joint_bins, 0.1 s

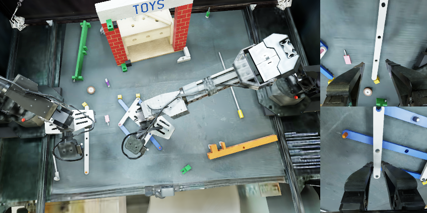R joints 12 37 -20 0 73 -40, -103 29 41, 1 -2 -100, 60 80 -1, 13. L joints -28 -18 52 3 54 52, -84 275 66, 3 -4 -100, -13 99 -4, 36. Camera -290 14 818, 32 -2 -95, -8 -100 -1

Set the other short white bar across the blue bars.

128 128 128 128 128 128 31 127 131 128 128 127 133 156
